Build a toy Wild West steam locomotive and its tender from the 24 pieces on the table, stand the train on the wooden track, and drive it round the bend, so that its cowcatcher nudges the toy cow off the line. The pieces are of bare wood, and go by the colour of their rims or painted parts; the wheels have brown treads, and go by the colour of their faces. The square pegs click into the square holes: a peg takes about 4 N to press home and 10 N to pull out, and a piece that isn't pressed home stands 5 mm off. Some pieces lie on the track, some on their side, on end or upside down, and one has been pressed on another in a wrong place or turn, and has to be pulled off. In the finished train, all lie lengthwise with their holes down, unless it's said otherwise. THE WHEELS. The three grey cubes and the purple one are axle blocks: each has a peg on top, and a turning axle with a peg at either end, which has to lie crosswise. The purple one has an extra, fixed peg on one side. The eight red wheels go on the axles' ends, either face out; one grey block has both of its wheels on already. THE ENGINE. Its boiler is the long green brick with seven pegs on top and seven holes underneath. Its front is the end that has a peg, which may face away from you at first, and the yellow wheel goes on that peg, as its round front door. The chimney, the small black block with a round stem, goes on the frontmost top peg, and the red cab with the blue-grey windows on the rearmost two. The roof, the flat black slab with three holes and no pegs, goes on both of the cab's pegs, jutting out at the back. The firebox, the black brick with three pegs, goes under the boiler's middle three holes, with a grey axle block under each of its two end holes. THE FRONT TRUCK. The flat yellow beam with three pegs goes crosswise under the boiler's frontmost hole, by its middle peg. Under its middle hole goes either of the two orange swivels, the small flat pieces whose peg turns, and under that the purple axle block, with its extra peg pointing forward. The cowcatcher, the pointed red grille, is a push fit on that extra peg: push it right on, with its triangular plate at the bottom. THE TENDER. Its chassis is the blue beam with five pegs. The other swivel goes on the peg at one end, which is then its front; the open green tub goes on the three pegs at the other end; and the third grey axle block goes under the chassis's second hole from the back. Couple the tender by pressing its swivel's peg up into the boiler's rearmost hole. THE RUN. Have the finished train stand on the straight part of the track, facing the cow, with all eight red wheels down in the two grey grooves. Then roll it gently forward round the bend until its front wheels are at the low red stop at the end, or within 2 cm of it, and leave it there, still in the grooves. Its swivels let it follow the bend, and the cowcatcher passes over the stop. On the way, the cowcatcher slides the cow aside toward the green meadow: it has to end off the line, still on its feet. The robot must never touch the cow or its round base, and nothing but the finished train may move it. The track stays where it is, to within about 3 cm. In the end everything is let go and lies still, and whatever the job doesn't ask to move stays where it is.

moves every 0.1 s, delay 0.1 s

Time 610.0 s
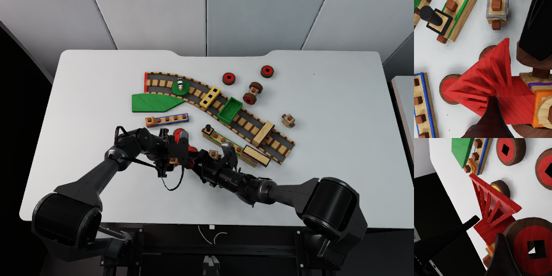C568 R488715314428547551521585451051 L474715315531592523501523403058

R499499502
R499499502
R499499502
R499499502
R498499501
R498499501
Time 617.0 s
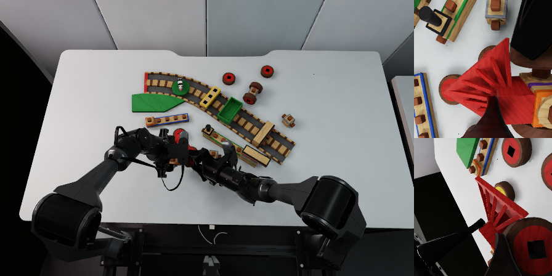C568 R489714315427545551519586452051 L474714314531592522501523403058

R502500497498502498490
R502499496498501499490
R501498497
R500497498
R500497498
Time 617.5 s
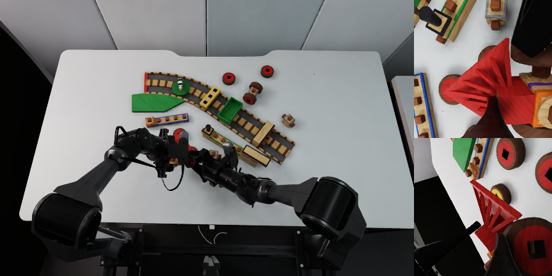C568 R489715315429547552519585450051 L474715314531592522501523403058

R500497498
R500498498
R500499498
hold
hold
hold
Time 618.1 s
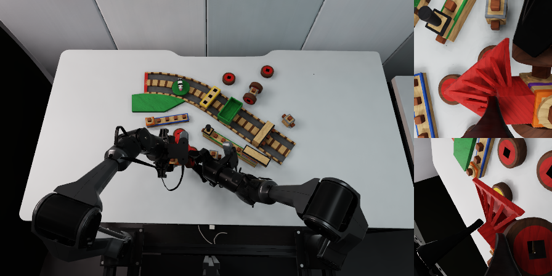C568 R489714314428547552519584450051 L474715314531592522501523403058

hold
R501501499499500499490
R500501497498500500490
R500501498
R500501499
R499502500
R499502501
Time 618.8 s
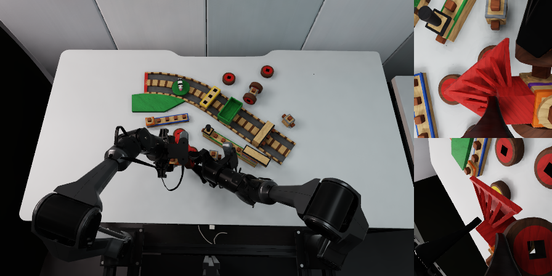C568 R489714314428547551519584448051 L474715314531592522501523403058

R499502501
R498502501
R498502501
R498502501
R497502501
R497501501
R497500501
R498500502
R498501502
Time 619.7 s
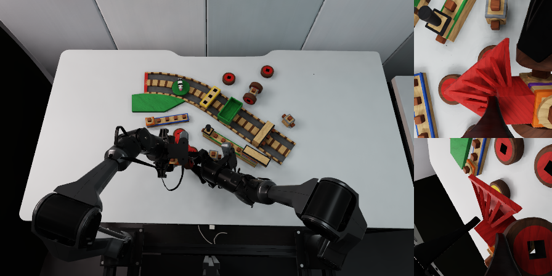C568 R488715314428548551519583448051 L474715314531593522501523403058

R497501501
R498501501
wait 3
R499499501
R499499502
R499498502
R498498503
R498498503
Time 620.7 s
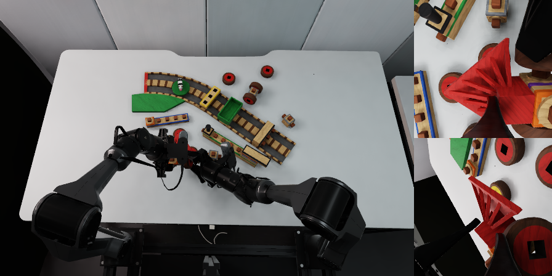C568 R488715314429548551519583448051 L474715315530593522501523403058

R498497503
R498497501
R498497499
R498497498
R498498497
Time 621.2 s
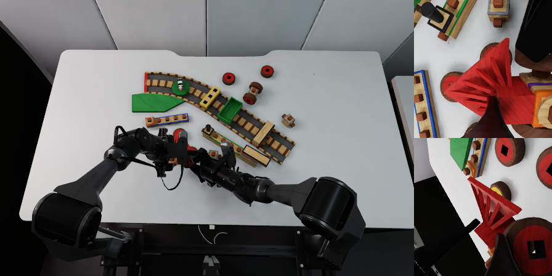C568 R487715315429548551518583448051 L474715315530592523501524403058

R498499498
R499501499
R499501500
R499502501
R498501502
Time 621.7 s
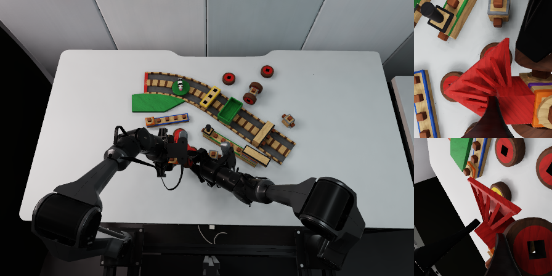C568 R487715315429548552518583448051 L474715315530592523501524403058

R498499502
R498499501
R498499499
R498499499
R498499499
R498499499
R498499499
R498499500
R498499499
R498499499
R498499500
R498499500
R498499500
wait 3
R504498499
R510497500
R519494499
R527492499
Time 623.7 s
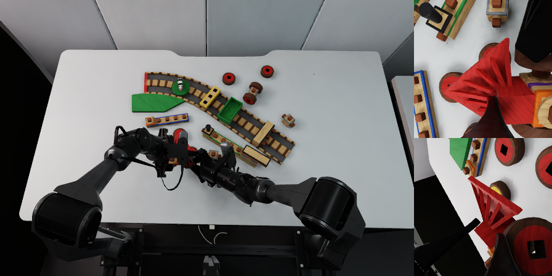C568 R488715314428548550520583448051 L475715314531593521501522403058

R530491500 L497499503
R530491502 L494500506503499502490
R523492502499502501490 L494500506503499502490
R518494502 L494500506503499502490
R513496501 L495500504
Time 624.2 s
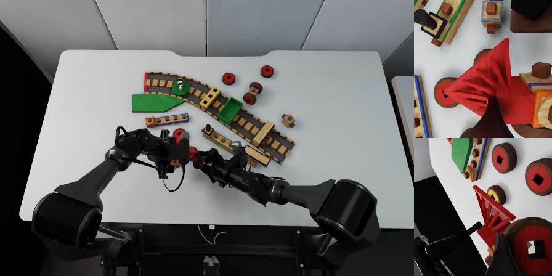C568 R496712314428548550519584449051 L475715313532593520501521402058

R510498501 L496500503
R508499501 L498500502
R508499501
R508500501
R508500501
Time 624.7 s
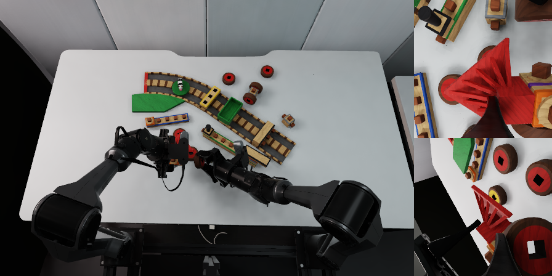C568 R497712314428548550519584448051 L474714314531593522501523403058

R506500501
R504500500
hold
hold
hold
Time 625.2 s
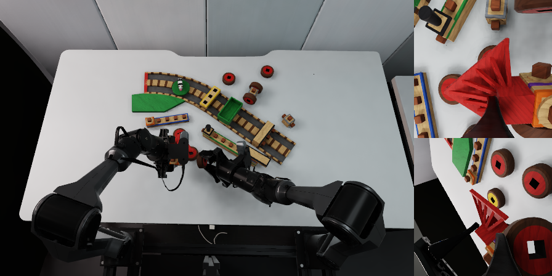C568 R499712314429548551519583447051 L474714314531593522501523403058

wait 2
R504500500499501500490
R508501499497502500490
R499503500493503500490
R487506500490504499490
R474506500490503499490
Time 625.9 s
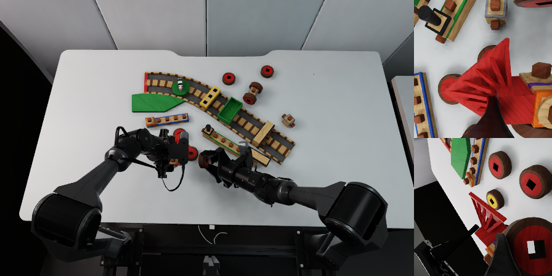C568 R500712314430550551516580443051 L474715314531593522501523403058

R467507499491502500490
R474509499494501499490
R483509498497500499490
R492508499
R496507499
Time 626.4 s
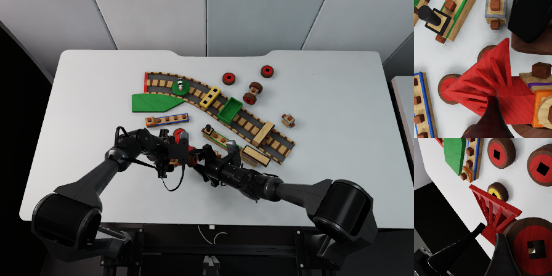C568 R491713314430552548514577437051 L474715314531593522501523403058

R497505499
R497504499
R496504499
R497504499
R498503499
R499503499
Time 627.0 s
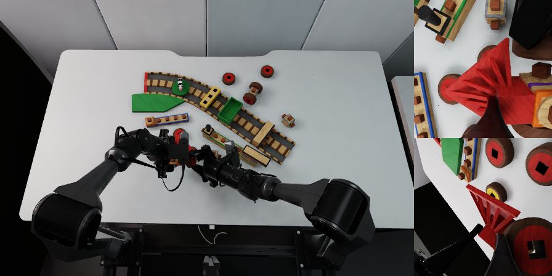C568 R490713314430553548515577437051 L474715314531593522501523403058

hold
hold
hold
hold
hold
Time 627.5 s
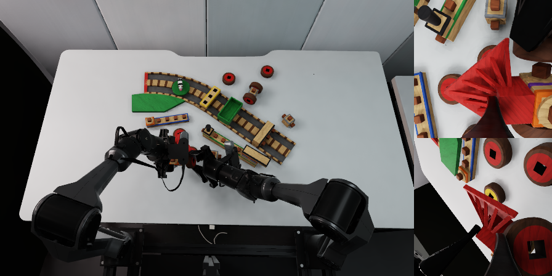C568 R490714314430553548515576437051 L474715314531593522501523403058

R499500500
R498500501
R497500501
R497501500
R497501500
R498501500
hold
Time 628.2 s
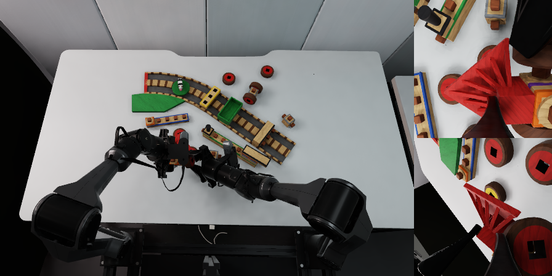C568 R489714314430553548515576437051 L474715314531593522501523403058

R499500500
R499500500
R499501500
R499501500
hold
R498500500
R497499500
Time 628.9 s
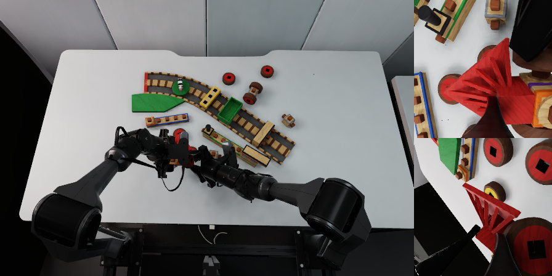C568 R488714314430554548516576437051 L474715314531593522501523403058

R497500500
R497501500
R497500500
hold
hold
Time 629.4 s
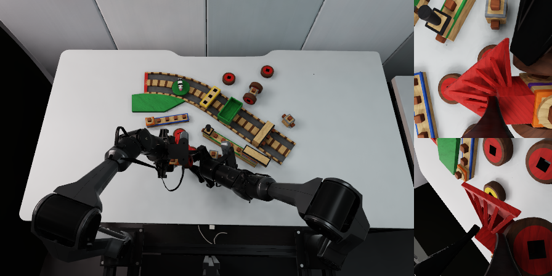C568 R487715314431554548516576437051 L474715314530593522501523403058

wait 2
R500499500499500500490
R500500500497501500490
R500500500497501501490
hold
R497500500
R495500500
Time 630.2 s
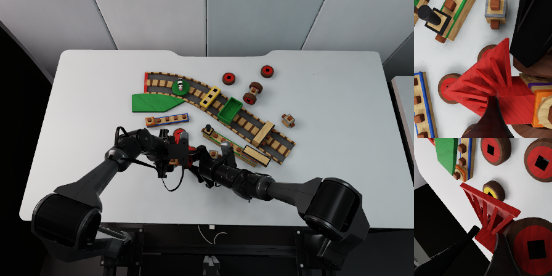C568 R487715314431555547515575435051 L474715314530593522501523403058

R491498499501498501490 L507497499498498497490
R488496498502498502490 L513494498497497494490
R486494496502497503490 L519490498497496491490
R484491494504495503490 L524487497496495489490
R486491494503496503490 L522488497496496490490
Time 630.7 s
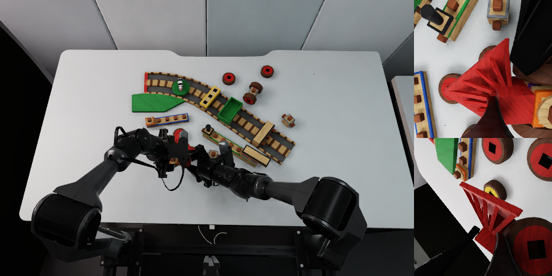C568 R486715315431554547515575435051 L475714315532592523503523403058

R486491494503496503490 L521489497496496491490
R492495496501498502490 L511494498498499496490
R498500498500500500490 L500500499500501501490
R499500498 L499501500500502502490
R500501499499500500490 L498501500500502503490
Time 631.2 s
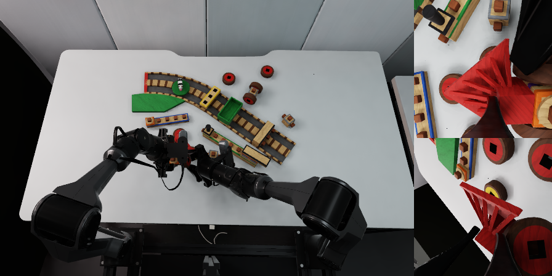C568 R485715315431554547514575435051 L474714315532592523503523403058

L498501501
hold
hold
hold
hold
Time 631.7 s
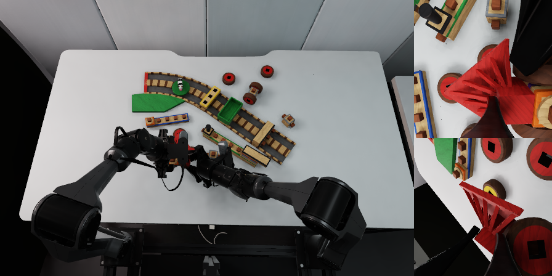C568 R485715314430555547515574435051 L474715314531593522502523403058

hold
hold
hold
hold
hold
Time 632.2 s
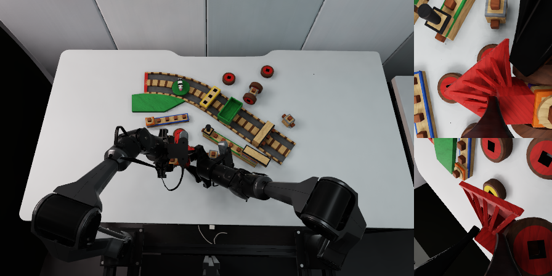C568 R485715314430555547514574435051 L474714314530593522501522403058

hold
hold
R500500500500500500524
R500500500500500500524
R500500500500500500516
hold
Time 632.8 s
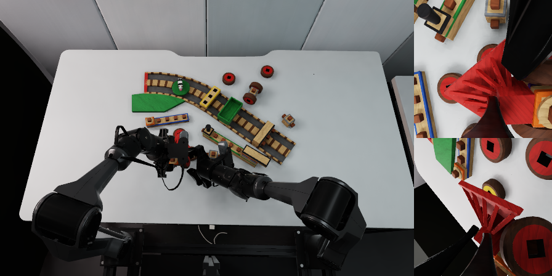C568 R485716314430555546515574435074 L474715314530593521501522403058

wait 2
R503499498
R506498496500500499500
R517493495501500497500
R527489496501501496500
R545487514507501490500 L500500499
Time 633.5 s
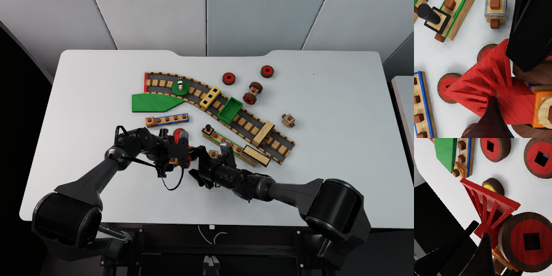C568 R489713312431556546517575436074 L474715314530593522501522403058

R560487533512502484500
R572488541516501478500 L498502496498501501490
R577490540516500475500 L497504493496502503490
R581492532514498474500 L496509488493504505490
R584493526512496473500 L494513484490505507490
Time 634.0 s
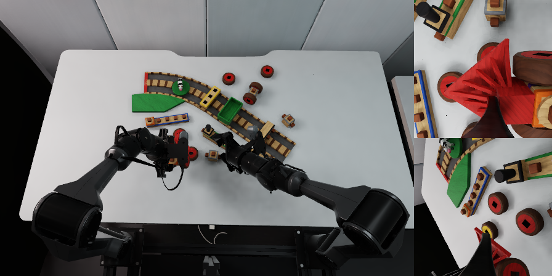C568 R517706326448562559537578450074 L473716314528594520499521402058

R586494516510494472500 L490517479487508511490
R587494509508492470500 L486520476484510514490
R587495498506490470500 L483520476484511516490
R586496489504487470500 L481519478485511516490
R581498477502485471500 L482516482487509515490
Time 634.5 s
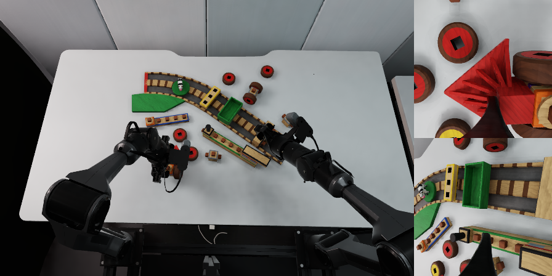C568 R553701329470572562570561464074 L467722307512599502484503401058

R577499469501483471500 L483513486489508513490
R568499461500480472500 L488512489492505510490
R560500456500478474500 L491512491494504507490
R547500452500476476500 L496511493496502504490
R537501450500474477500 L498510494497502502490
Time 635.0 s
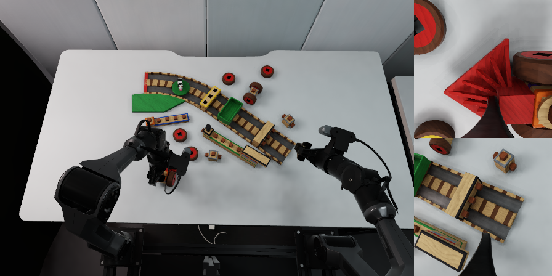C568 R582699313484580557595528487074 L462727305499600493477493403058

R525502455500476480500 L499509495
R516502462501478483500 L498508494
R508502475501485489500 L498507493
R504501485501491494500 L498506492497501501490
R501501493500497498500 L498504492497500501490
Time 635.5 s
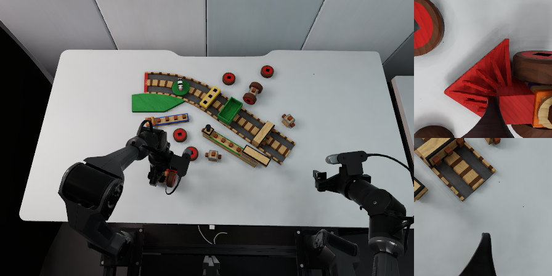C568 R590698300488583554599505513074 L462729305499600493477493403058

R499501497 L498503492497500501490
R498502499 L498503493497500501490
R498502499 L498503493
R499502499 L499502494
R499502499 L499501495
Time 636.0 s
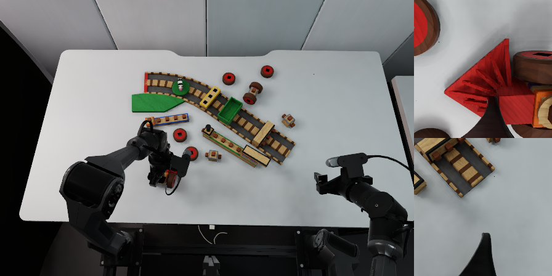C568 R590698299489583555599504515074 L462730304498600492477491403058

R499502499 L500500496
R499502499 L500500497
L500500497
L499500498
hold
